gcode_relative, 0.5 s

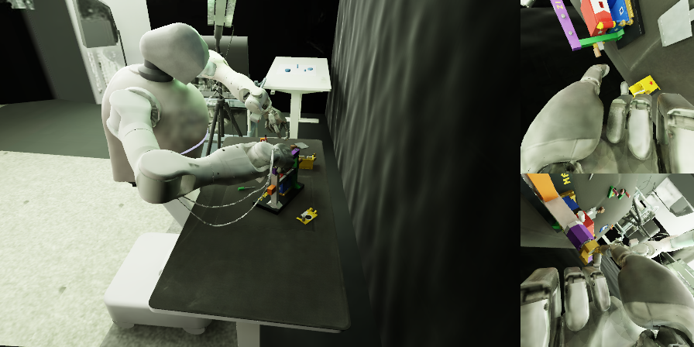R 451 -56 228, -21 69 -70, -97 -22 7, 5, tips -45 -89 189, -43 -98 188, -28 -79 96, -7 -84 89, 10 -90 78. L 474 239 178, 22 -72 -66, 49 67 -56, 40, tips -46 69 196, -44 118 196, -25 77 97, -6 79 93, 13 85 83. Camera 473 -1095 816, -6 84 -53, 100 7 0

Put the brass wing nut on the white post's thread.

T1 G91 G1 X4.2 Y0.3 Z-0.1 A0.0 B0.2 C-10.9 S0.0
T2 G91 G1 X0.0 Y0.0 Z0.0 A0.0 B0.0 C0.0 S43.0
